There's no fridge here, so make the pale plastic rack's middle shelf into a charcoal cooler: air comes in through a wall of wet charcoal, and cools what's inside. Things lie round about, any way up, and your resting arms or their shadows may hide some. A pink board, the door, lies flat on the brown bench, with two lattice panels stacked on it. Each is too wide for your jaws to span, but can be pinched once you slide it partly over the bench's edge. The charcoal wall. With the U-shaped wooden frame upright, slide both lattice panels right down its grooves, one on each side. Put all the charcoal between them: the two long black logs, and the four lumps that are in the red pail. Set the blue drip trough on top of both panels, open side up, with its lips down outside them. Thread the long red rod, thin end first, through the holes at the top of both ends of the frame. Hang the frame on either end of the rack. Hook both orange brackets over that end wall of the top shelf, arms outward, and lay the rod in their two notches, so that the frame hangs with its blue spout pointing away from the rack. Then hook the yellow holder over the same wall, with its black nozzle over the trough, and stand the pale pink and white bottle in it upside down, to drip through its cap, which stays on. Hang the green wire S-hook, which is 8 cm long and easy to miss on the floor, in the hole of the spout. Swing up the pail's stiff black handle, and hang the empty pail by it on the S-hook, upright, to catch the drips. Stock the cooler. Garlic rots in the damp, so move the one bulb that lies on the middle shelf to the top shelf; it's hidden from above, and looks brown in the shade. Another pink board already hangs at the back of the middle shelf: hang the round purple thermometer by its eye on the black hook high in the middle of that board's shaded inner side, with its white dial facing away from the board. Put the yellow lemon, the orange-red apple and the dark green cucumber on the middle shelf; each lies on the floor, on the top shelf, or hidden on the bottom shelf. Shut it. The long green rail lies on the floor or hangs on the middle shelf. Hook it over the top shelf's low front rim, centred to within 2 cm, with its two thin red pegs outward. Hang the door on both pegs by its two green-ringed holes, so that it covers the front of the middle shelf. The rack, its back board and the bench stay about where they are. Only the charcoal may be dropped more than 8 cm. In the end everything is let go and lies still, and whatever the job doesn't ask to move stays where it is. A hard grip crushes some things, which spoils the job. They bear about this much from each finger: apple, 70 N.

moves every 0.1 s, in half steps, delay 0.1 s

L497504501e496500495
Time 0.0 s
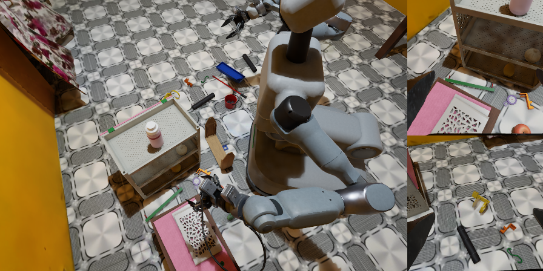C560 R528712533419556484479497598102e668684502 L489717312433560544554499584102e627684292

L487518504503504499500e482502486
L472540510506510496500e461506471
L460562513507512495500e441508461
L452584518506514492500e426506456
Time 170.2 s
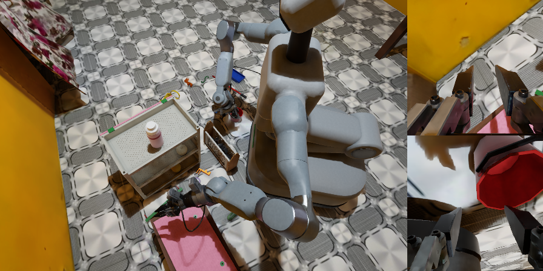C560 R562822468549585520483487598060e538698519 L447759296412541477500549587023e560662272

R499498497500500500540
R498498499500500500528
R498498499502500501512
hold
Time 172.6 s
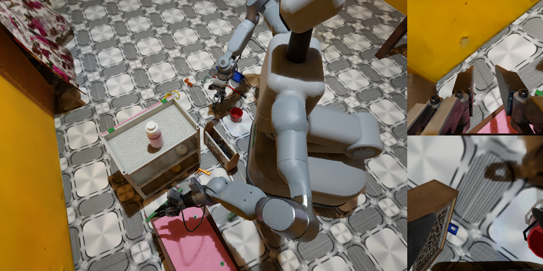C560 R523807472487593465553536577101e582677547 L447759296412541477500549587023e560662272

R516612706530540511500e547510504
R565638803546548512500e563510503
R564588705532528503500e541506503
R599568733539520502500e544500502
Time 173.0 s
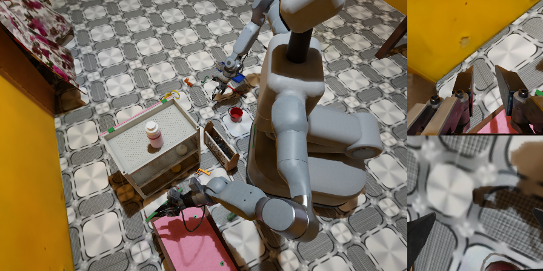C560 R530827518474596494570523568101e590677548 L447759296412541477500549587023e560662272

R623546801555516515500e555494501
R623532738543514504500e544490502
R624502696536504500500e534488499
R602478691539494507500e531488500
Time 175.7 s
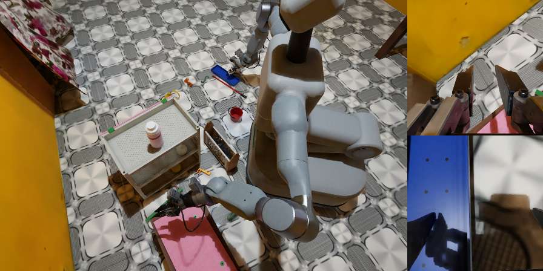C560 R556841588464587535570500572091e593688545 L447759296412541477500549587023e560662272

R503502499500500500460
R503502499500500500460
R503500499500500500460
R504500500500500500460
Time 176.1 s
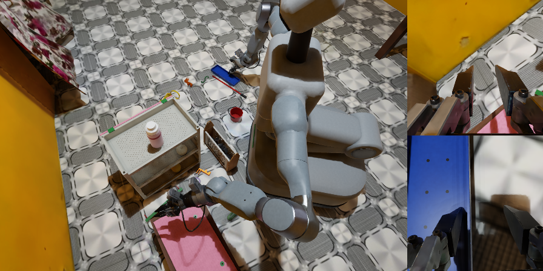C560 R555841589464586535570500572031e593688545 L447759296412541477500549587023e560662272

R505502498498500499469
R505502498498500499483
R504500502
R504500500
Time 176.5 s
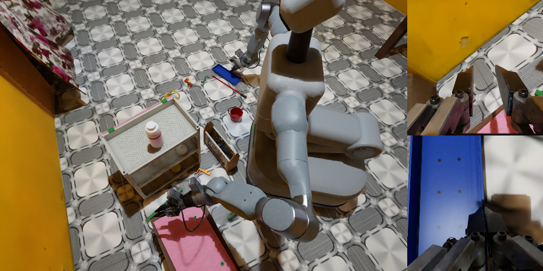C560 R556842588464587535570500572002e594688546 L447759296412541477500549587023e560662272

R504500500
R504482500
R504466500
R501440503
R497428496
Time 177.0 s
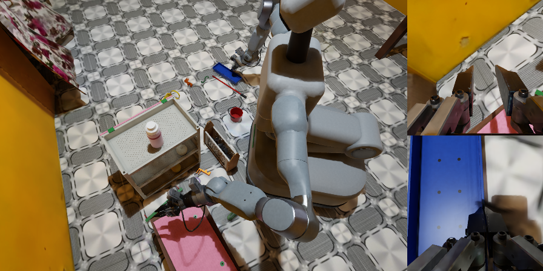C560 R557835589465587535569499572002e596683547 L447759296412541477500549587023e560662272

R497452496
R495486493
R496500491
hold
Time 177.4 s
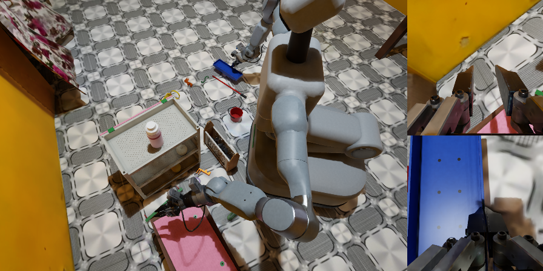C560 R557829589464587535570500572002e600676548 L447759296412541477500549587023e560662272

hold
hold
hold
hold
hold
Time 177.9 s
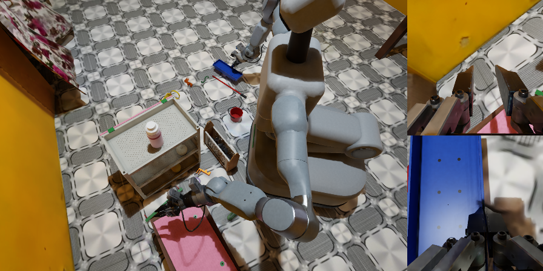C560 R556829588464587535570500572002e600676548 L447759296412541477500549587023e560662272

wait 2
R484502478495498502498e497500501
R436504409480486508498e493498501
R378498312462472517498e486496502
R336472223448458523498e479494503
R391474309465472516498e484496501
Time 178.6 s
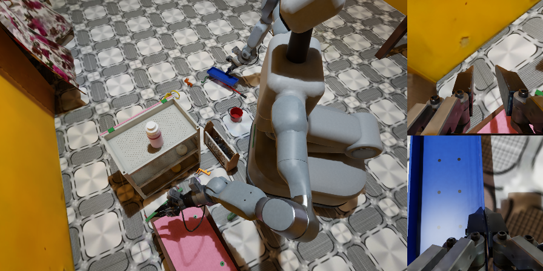C560 R536828555452588506554523581002e598675548 L447759296412541477500549587023e560662272

R391440278460466518498e483494503
R383386184441446524498e479484503
R405404259456462520498e481492502
R439372264459458519498e481488502
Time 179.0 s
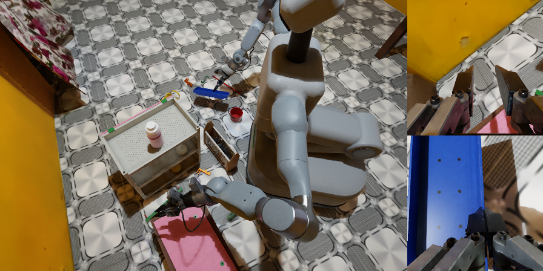C560 R514809501446575462523557579002e594673549 L447759296412541477500549587023e560662272

R472312203446438522498e481478502
R474350278459456519498e481486502
R511350315467458517498e484484501
R555318290460444518498e484478501
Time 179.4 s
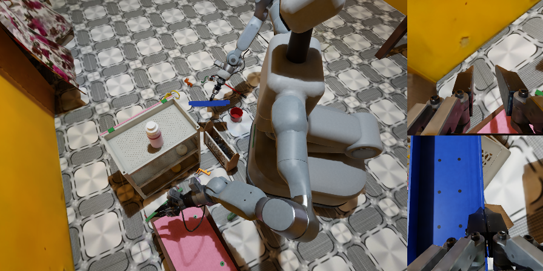C560 R512782462455556430493576564002e591670549 L447759296412541477500549587023e560662272

R538358346469462513498e487486500
R548388392479468510498e491486500
R568388398479464510498e491484500
R554402415482472509498e491488500
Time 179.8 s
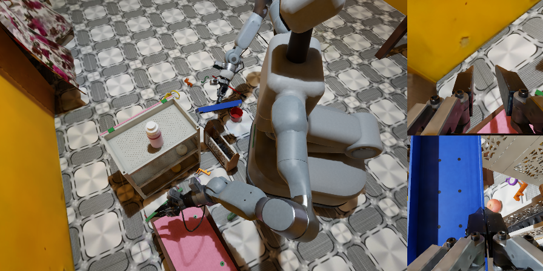C560 R523753432475535410469586541002e589667549 L447759296412541477500549587023e560662272

R524462467492488503498e496494500
R506492492
hold
hold
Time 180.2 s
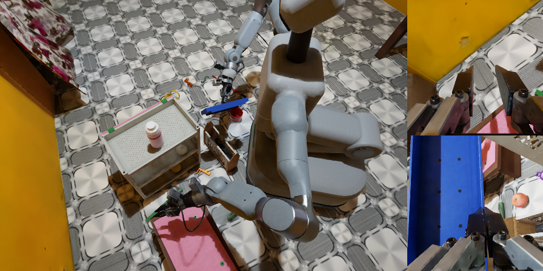C560 R526748428479532407466586537002e588666549 L447759296412541477500549587023e560662272

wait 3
R502502496502498501498e496500500
R504510488506490505498e476500499
R505524478512478515498e445500494
R504534471518468523498e417498487
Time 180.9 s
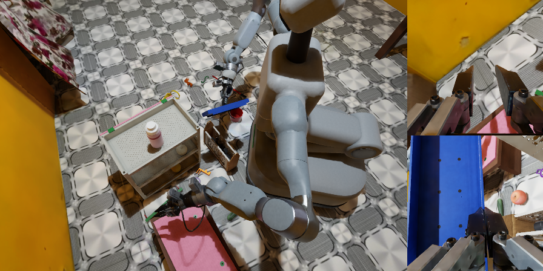C560 R527750425486534407459583537002e581666548 L447759296412541477500549587023e560662272

R504544466519460528498e396494479
R503550463523452534498e379490465
R499556463525446540498e368484451
R493558465525442544498e363476434
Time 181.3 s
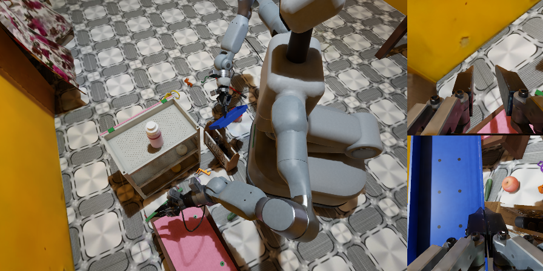C560 R529760417508548413428563529002e558664540 L447759296412541477500549587023e560662272

R487560469524438546498e364470419
R481558470523436548498e371464405
R474554471522436549498e383460395
R469548473518438548498e398458387
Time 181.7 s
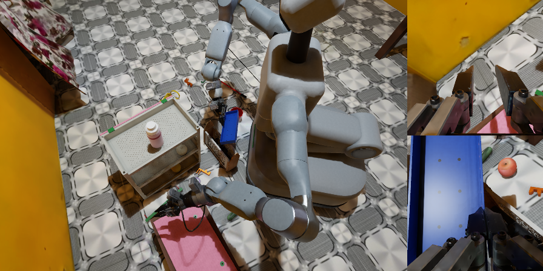C560 R527774409526569433404527491002e530657519 L447759296412541477500549587023e560662272

R466542474516440544498e415458385
R467538476515444541498e431460388
R469528477513450536498e448464399
R473522482510458528498e463470414
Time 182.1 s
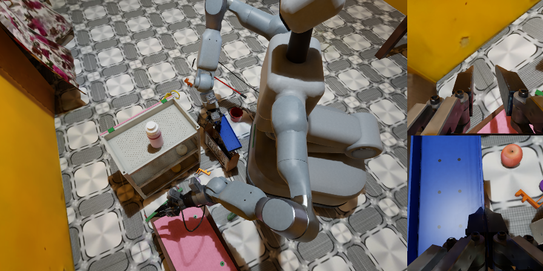C560 R523781404529582450410506458002e517651501 L447759296412541477500549587023e560662272

R476514485505470521498e476478436
R483508494503484513498e488486462
R488504501502494505498e496492487
R495502502
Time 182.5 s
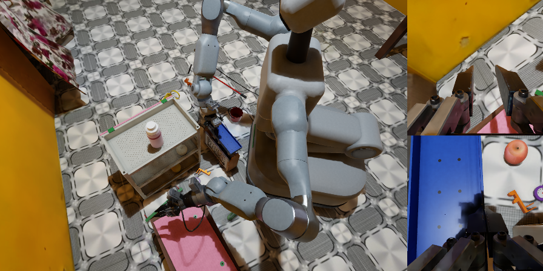C560 R520783402528586456417499445002e513648491 L447759296412541477500549587023e560662272

R496500503
hold
hold
R500510504500500504498
R501522507499500506498
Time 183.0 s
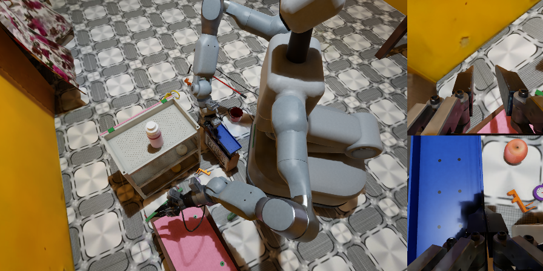C560 R519783403526586456417497444002e513650492 L447759296412541477500549587023e560662272

R510528507497500505498e507544535
R512530508497502505498e510552546
R511518501
R508518497496500503498
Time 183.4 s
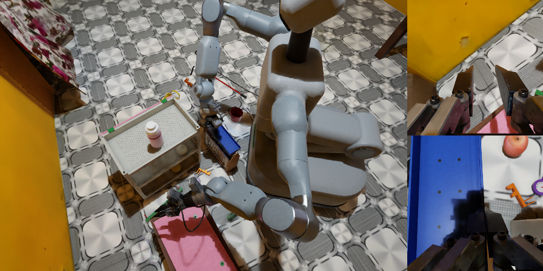C560 R520789404522587455417493445002e514657497 L447759296412541477500549587023e560662272

R504524500495500504498e508538524
R507530504495500504498e511546531
R506528501495502504498
R504524497495502504498
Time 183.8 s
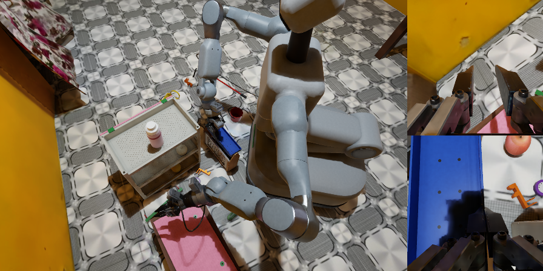C560 R521794404519586453418488444002e515663500 L447759296412541477500549587023e560662272

R502524501
R501524503e508534515
R499522502499502502498e511536519
R501518498
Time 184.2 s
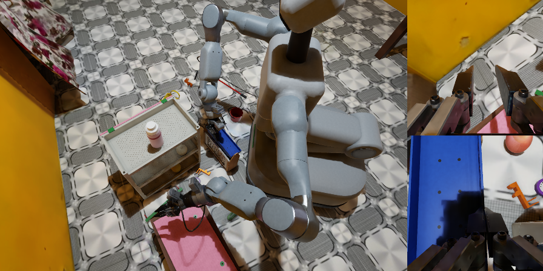C560 R522799405518586452418487445002e516667501 L447759296412541477500549587023e560662272

R499516497
R496516500
R496516498
R498514499e507524508
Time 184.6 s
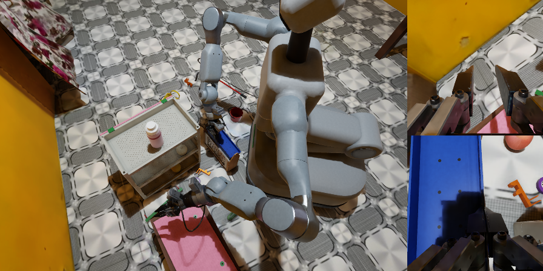C560 R522802405518586452417486445002e516671502 L447759296412541477500549587023e560662272

R498510499e509524513
R496504495
R492502494
R489500495
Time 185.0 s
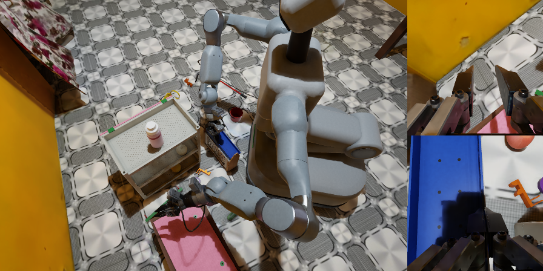C560 R521803404518586452418486445002e517673503 L447759296412541477500549587023e560662272

R493500496
R496502495e504514505
R496504495502500496498e504518505
R495506497503500495498
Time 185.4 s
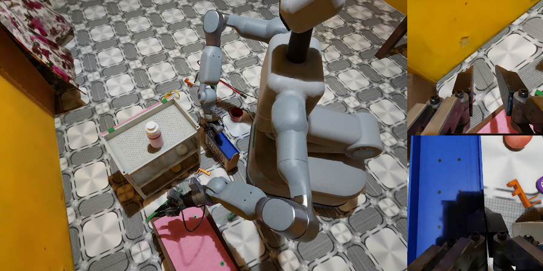C560 R521803404519586453418488444002e517675502 L447759296412541477500549587023e560662272

R492506498503502495498
R497506496504502493498
R499506497504500493498
R496506498505500494498
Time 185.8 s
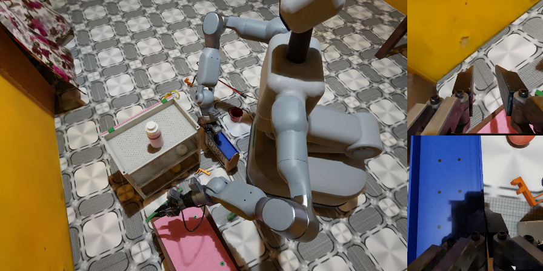C560 R520805404523586455417493445002e517677501 L447759296412541477500549587023e560662272

R496508498505500494498e504522497
R497508496504500493498e506528501
R497508496504502493498
R496504500
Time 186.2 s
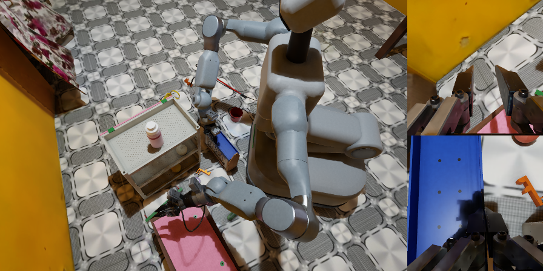C560 R520806403527587458417499444002e516680500 L447759296412541477500549587023e560662272

hold
hold
hold
R498502499500500500514
R498502499500500500513
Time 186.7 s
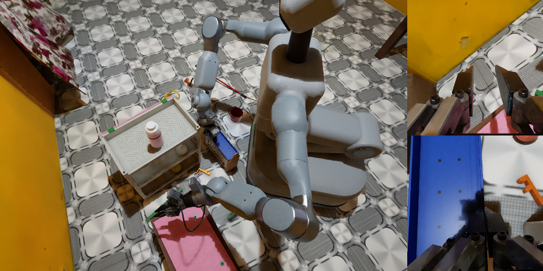C560 R519806403527587458417500444004e516680499 L447759296412541477500549587023e560662272

R500500500500500500511
hold
hold
hold
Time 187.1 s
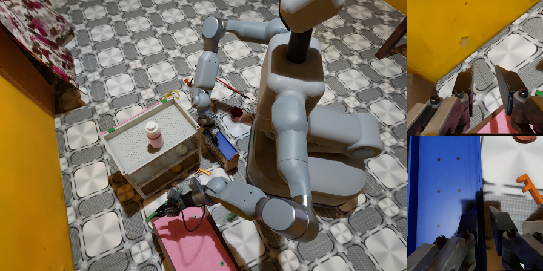C560 R519806403527587459417500444015e516679500 L447759296412541477500549587023e560662272

hold
R495476511
R486452522
R480428521
R486416515
R493402505
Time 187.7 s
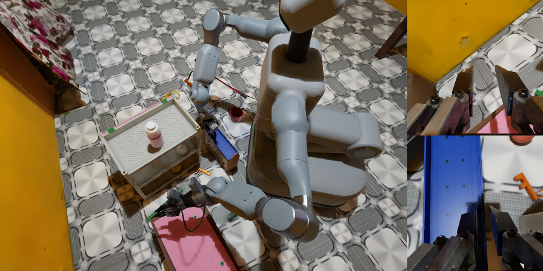C560 R517794407528587459417500444015e518671504 L447759296412541477500549587023e560662272

R496392500e517436533
R497384496
R499384497
R498386499499500502527
